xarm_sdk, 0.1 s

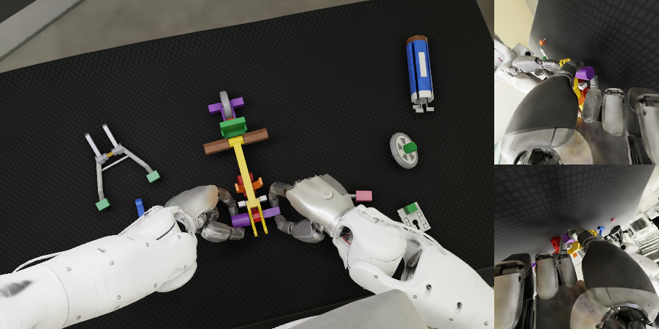R 366 -26 46, 10 49 -86, -99 8 -7, 11, tips -39 -87 192, -38 -107 194, -20 -77 100, 0 -78 94, 18 -84 82. L 364 52 41, -34 -51 -79, 89 11 -45, 30, tips -44 77 194, -43 115 194, -22 77 101, -3 78 96, 16 84 85. Camera 239 62 940, 25 -6 -97, -24 -97 0
right.set_servo_cartesian([366.1, -25.8, 46.4, -175.1, 29.9, -92.0])
right.set_gripper_position(101)
right.move_thumb(-38.7, -87.4, 191.9)
right.move_index(-38.1, -107.0, 193.7)
right.move_middle(-20.2, -77.0, 100.2)
right.move_ring(-0.5, -78.4, 94.3)
right.move_little(17.6, -84.4, 81.9)
left.set_servo_cartesian([364.3, 52.4, 40.7, -150.7, 24.6, 110.0])
left.set_gripper_position(266)
left.move_thumb(-44.3, 77.1, 194.0)
left.move_index(-42.5, 114.8, 194.1)
left.move_middle(-22.1, 76.9, 101.4)
left.move_ring(-3.4, 78.4, 96.1)
left.move_little(16.0, 83.7, 84.9)

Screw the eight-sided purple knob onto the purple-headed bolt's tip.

right.set_servo_cartesian([365.9, -25.5, 45.6, -172.2, 30.2, -90.4])
right.set_gripper_position(0)
right.move_thumb(-38.8, -87.2, 192.0)
right.move_index(-37.9, -106.3, 193.4)
right.move_little(17.7, -84.3, 82.0)
left.set_servo_cartesian([364.5, 51.5, 41.7, -141.4, 21.7, 113.1])
left.set_gripper_position(279)
left.move_thumb(-44.0, 77.7, 193.8)
left.move_index(-42.4, 114.3, 193.9)
left.move_ring(-3.5, 78.4, 96.0)
